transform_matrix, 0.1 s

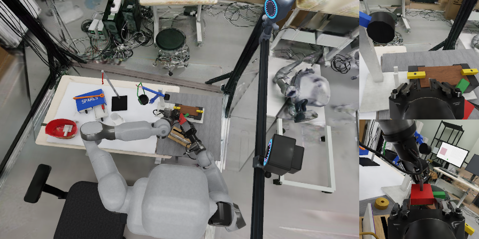R 486 -31 146, 83 51 -24, 56 -72 41, 52. L 570 21 136, 69 -22 -69, -18 -97 13, 26. Camera 62 -32 1294, 36 2 -93, 10 -99 1
right matrix: -0.038 0.559 0.828 0.486 0.470 -0.721 0.509 -0.031 0.882 0.409 -0.235 0.146; gripper: 0.052
left matrix: 0.701 -0.184 0.689 0.570 -0.034 -0.974 -0.225 0.021 0.713 0.134 -0.689 0.136; gripper: 0.026

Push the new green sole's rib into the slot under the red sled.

right matrix: -0.048 0.561 0.827 0.486 0.465 -0.720 0.515 -0.030 0.884 0.409 -0.226 0.148; gripper: 0.010
left matrix: 0.708 -0.194 0.679 0.565 -0.039 -0.971 -0.237 0.016 0.705 0.141 -0.695 0.133; gripper: 0.027
